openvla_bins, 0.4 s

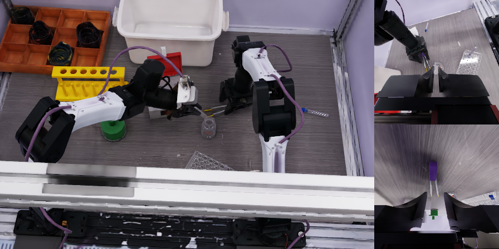R 126 -62 1474, -7 54 84, 26 82 -50, 47. L 30 -42 1320, 93 17 32, -7 95 -29, 11. Camera 1284, 0 -50 -87

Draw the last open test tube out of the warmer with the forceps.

128 131 132 129 129 127 141 62 90 131 91 64 60 0
